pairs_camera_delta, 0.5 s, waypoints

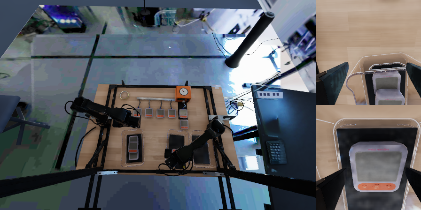R 139 365 883, 1 40 92, -99 -9 5, 79. L -214 156 894, -3 40 92, 100 4 1, 79. Camera 1013, 1 -41 -91

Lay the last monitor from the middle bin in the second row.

R: position x=-1 y=+4 z=+9 rotation rx=+0.0 ry=-0.2 rz=+0.2 grip=-23 | L: position x=+26 y=+123 z=-53 rotation rx=-0.4 ry=-0.7 rz=-1.4 grip=+1
